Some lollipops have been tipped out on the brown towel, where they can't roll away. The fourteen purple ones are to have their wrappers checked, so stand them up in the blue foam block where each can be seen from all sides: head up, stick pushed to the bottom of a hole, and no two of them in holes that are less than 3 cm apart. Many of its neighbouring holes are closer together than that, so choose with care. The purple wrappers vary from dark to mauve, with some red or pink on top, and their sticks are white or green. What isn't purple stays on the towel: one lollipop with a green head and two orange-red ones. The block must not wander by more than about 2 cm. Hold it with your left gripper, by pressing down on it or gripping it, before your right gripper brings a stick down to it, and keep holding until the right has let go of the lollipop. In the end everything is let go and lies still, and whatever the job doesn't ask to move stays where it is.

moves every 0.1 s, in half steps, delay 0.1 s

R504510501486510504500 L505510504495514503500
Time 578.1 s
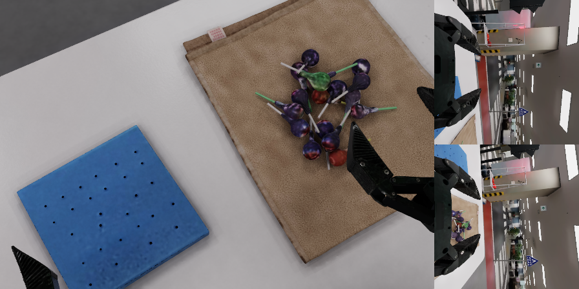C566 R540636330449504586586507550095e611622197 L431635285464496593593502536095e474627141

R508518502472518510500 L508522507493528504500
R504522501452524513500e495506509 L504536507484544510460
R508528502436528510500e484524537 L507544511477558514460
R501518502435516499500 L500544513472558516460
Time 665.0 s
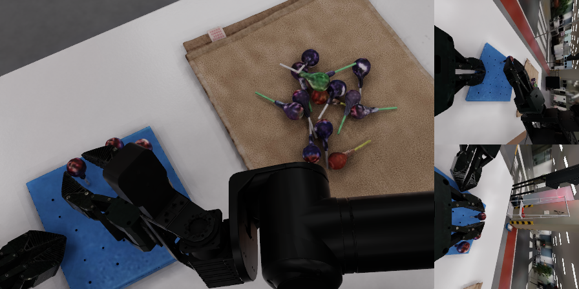C566 R448669318428543554561503579030e580616280 L444682297552562559574503432000e432618178

R520482481 L493534481491496501500
R539476481505492504500 L491534481491496501500
R555474483510486509500 L491534481491498503500
R578478492526466518505 L493534481493498504500
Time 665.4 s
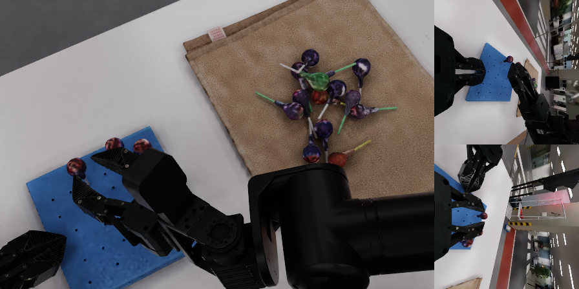C566 R456665316424538553557502582030e589614281 L444682297552562559574502432000e432618178

R588476493540446525505 L493534481493496502500
R603498506546444514500 L493534481491496501500
R596502513546444508500 L493532481491498503500
R590498519547444502500e526482504 L493532481491498503500
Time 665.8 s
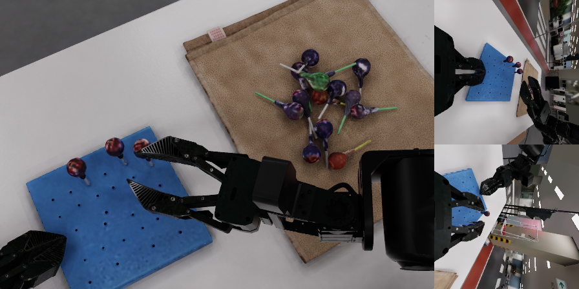C566 R473659313403512520517478596034e605609282 L444682297552562559574502432000e432618178

R588500527550444494500e501488511 L493532481491498503500
R582496533550446488500 L493530481493498504500
R576492538551450484500 L493530481493498502500
R570490532553450479500 L493532481493498502500
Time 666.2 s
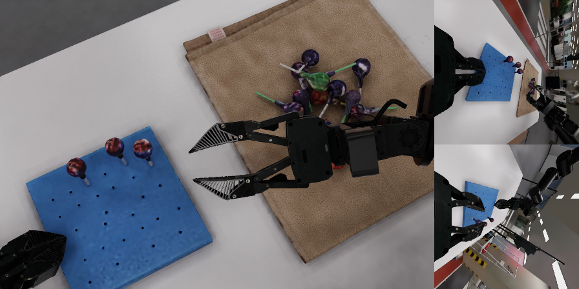C566 R491660315404520482474446580035e605604286 L444682297552562559574503432000e432618178

R568492531552452472500 L493532481491498501500
R564490530552454468500 L493532481491496501500
R563492528553456464500 L493534481491496501500
R561492527553460458500 L493532481491498501500
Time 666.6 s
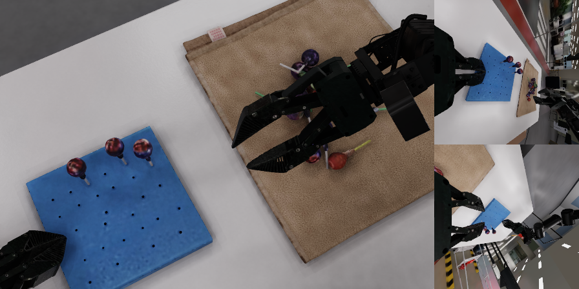C566 R507661319424554464435435539035e603594293 L444682297552562559574502432000e432618178

R557490520551464455500 L493532481493498504500
R552490514550466453500 L493532481493498504500
R553494512551468451500e528460504 L493534481493498502500
R549500511551472449500e521474500 L493532481491498501500
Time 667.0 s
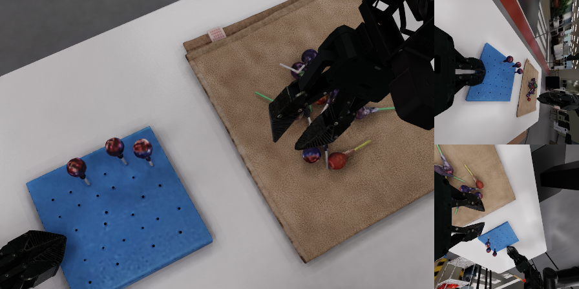C566 R522663324461589477408460497035e608582297 L444682297552562559573503432000e432618178

R541502510549478450500 L493534481491496501500
R530508503541484456500 L493534481491496503500
R523514499535488462500 L493534481491496503500
R512520495520492477500 L493532481493498502500
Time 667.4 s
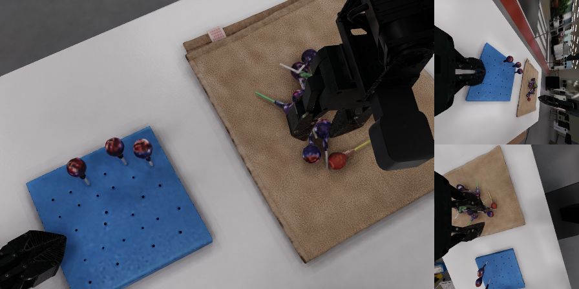C566 R532666328497600506402498480035e609579297 L444682297552562559574502432000e432618178

R502522492507496492500 L493532481493498502500
R504514499 L493532481491498501500
R497506495 L493532481491496503500
R495500496 L493532481491496503500
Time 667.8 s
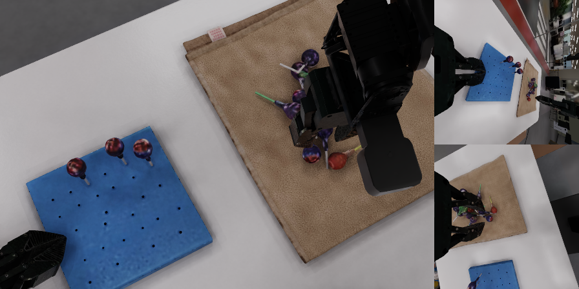C566 R532669327501600509402503478035e607580298 L444682297552562559574502432000e432618178

R497500497 L493532481493498502500
R497500497 L493532481493498502500
R497500497 L493534481493498502500
R497500497 L491534481491498501500
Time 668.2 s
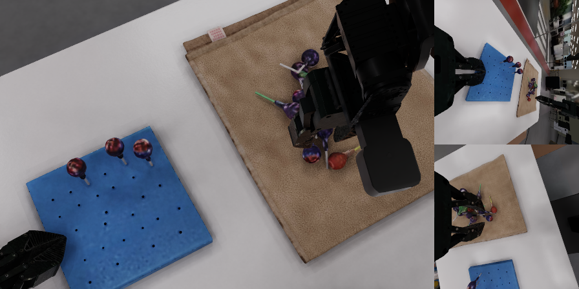C566 R532669327501600509402503478035e607580298 L444682297552562559574503432000e432618178

R497500497 L492534479491498501500
R497500497 L491534481491496503500
L491534481491496503500
L493534481491498501500
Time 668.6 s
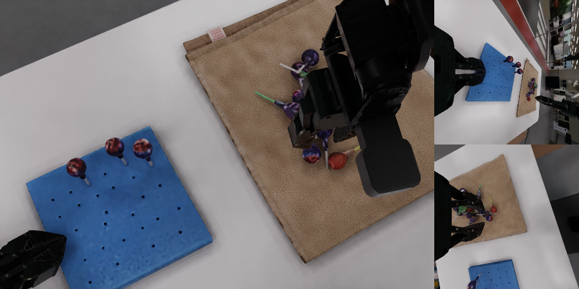C566 R532669327501600509402503478035e607580298 L444682297552562559574502432000e432618178

L493534481493498502500
L491534481493496504500
L493534481491496503500
L493534481491498501500
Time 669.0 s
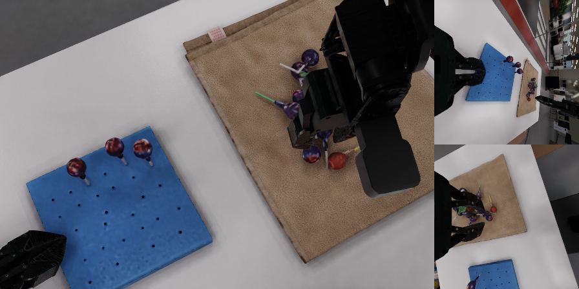C566 R532669327501600509402502478035e607580298 L444682297552562559574503432000e432618178

L493532481491498501500
L493532481491498503500
L493532481491496503500
L493532481493498504500
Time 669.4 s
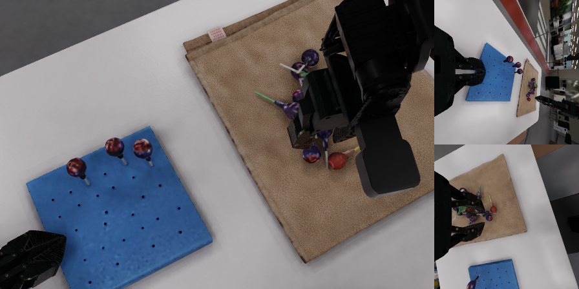C566 R532669327501600509402502478035e607580298 L444682297552562559574502433000e432618178

L493532481493498502500
L493532481493498502500
L493532481491498501500
L493534481491496501500
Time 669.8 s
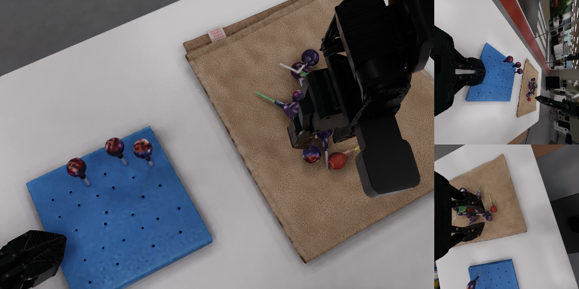C566 R532669327500600509402502478035e607581298 L444682297552562559574503432000e432618178

R497526497 L493534481491496501500
R495554494 L493534481491498501500
R500558494 L493534481491498501500
R502548499 L493534481491496501500
R503534503 L493532481493496504500
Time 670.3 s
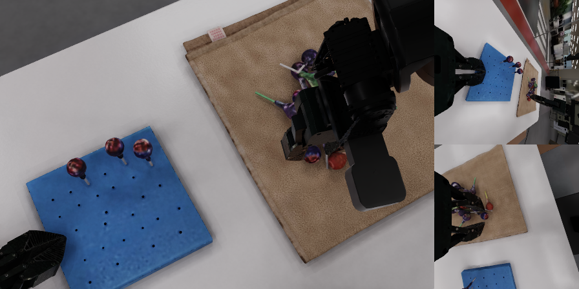C566 R530678326500600509403502478035e605584297 L444682297552562559573502432000e432618178

R506526502 L493532481493496504500
R503516503 L493532481491498501500
R503510503 L493532481491498501500
R503504503500500500466 L493532481491498501500
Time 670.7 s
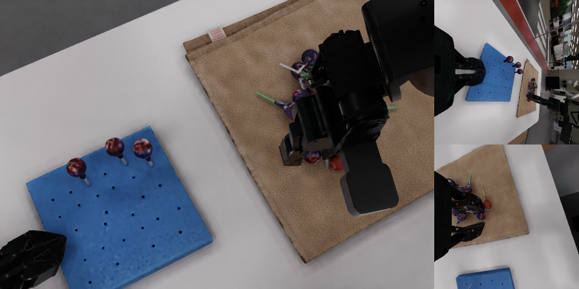C566 R530682326500600509402502478035e604585297 L444682297552562559574502432000e432618178

R504502501500500500466 L493532481493498502500
R504502501501502498476 L493532481493498502500
R504502501501502498475 L493534481491498501500
R504500499498500499475 L493534481491498503500
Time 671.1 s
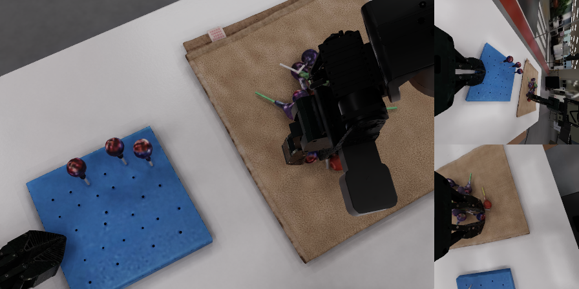C566 R530682326500600509402502478026e604585297 L444682297552562559574503432000e432618178

R503490497 L493534481491496503500
R502480494 L493534481491496503500
R502460494 L493532481493498502500
R500446492 L493532481493498502500
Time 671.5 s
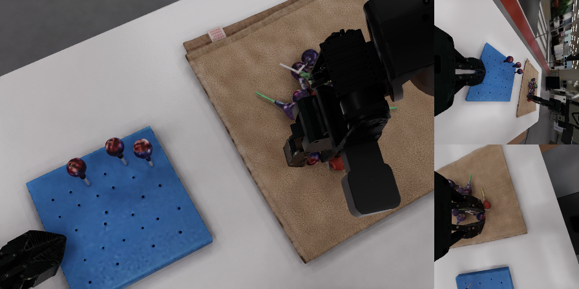C566 R531679324501600508403502478026e605584297 L444682297552562559574502432000e432618178

R498444493 L493534481493498502500
R499446491 L493534481491498503500
R499460496 L494534479491496503500
R498472499e509500497 L493534481491496503500
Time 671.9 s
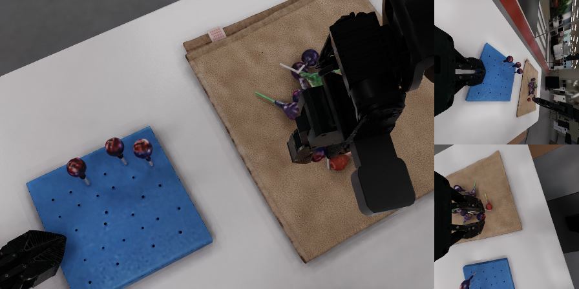C566 R531669322500600508403502478026e608582297 L444682297552562559574503432000e432618178

R502486501e505506497 L493534481493498502500
R502496501 L493532481491498501500
L493532481491498501500
R503498503 L493532481491498501500
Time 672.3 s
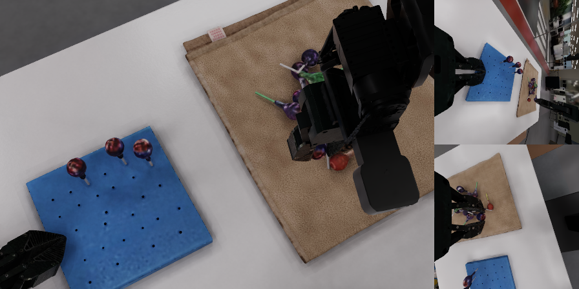C566 R530668322500600508402502478026e608582297 L444682297552562559574503432000e432618178

R503498503 L493532481491498501500
R503498503 L493532481491498503500
L493534481493496504500
L493534481493498502500
L493532481491498501500
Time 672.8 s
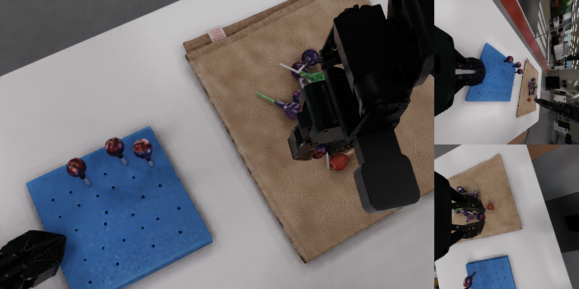C566 R531667322500600508402502478026e608582297 L444682297552562559574503432000e432618178

L493532481491496501500
L493532481491496503500
L493532481491498503500
L493532481493498502500
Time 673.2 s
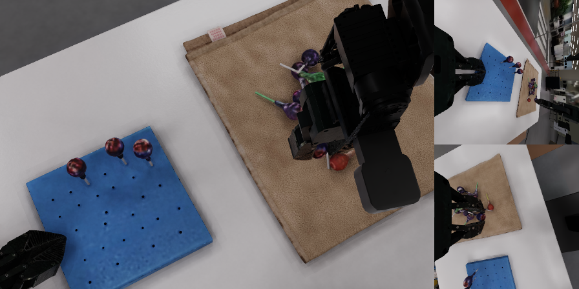C566 R531667322500600508402502478026e608582297 L444682297552562559574502433000e432618178

L493532481493498502500
L493534481493498502500
L494534479491498501500
L494534479491496501500
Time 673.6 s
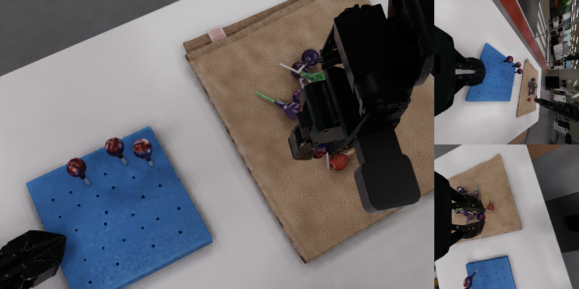C566 R531667322500600508402502478026e608582297 L444682297552562559573503432000e432618178

L493534481491496501500
R478482495496504507490 L493534481491498503500
R455464490491508516490 L493534481491498503500
R424454489478518539490 L493532481491498503500
R404452485465526558490 L493532481491498501500
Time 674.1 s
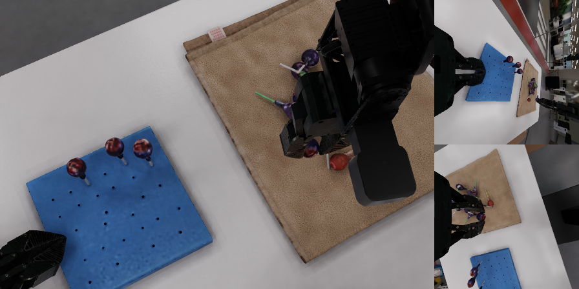C566 R521661319485599498402485485026e609582296 L444682297552562559574503432000e432618178

R414458494463536560490 L493532481491498501500
R413464490462540557490 L493532481493498504500
R412472488461544553490 L493532481493496504500
R412478486459546550490 L493532481493496502500
